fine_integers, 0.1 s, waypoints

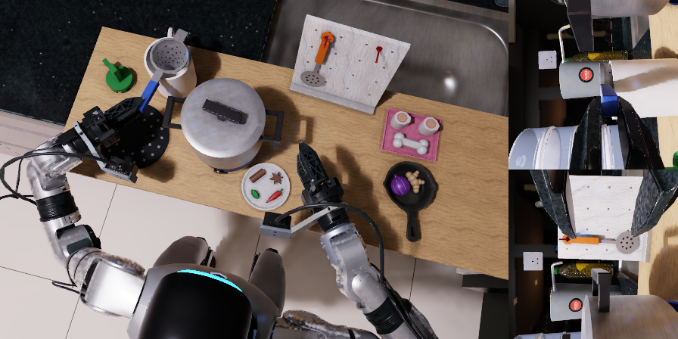R 287 -70 145, 77 62 -10, -8 -6 -100, 48. L 300 230 125, 79 -61 -2, -1 2 -100, 12. Camera 66 -52 848, 24 7 -97, 29 -96 0
28685,-6956,14493,-15447,7434,-6664,4803,30032,22990,12455,-8236,16987,-16501,1186

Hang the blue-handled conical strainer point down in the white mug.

28736,-7028,14509,-15494,7469,-6740,4898,30009,23474,11866,-8236,16987,-16501,0
